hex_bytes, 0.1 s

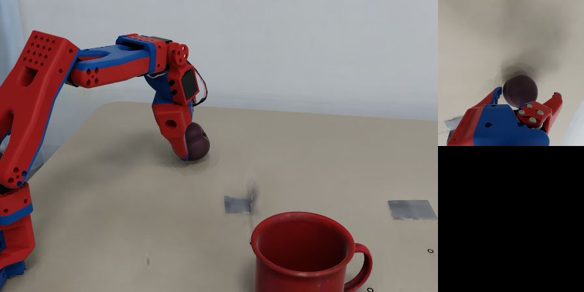R -46 331 663, 15 96 24, 9 -25 96, 74. Camera 359, 0 45 89, 100 0 0

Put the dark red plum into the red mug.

800800800800800800B39
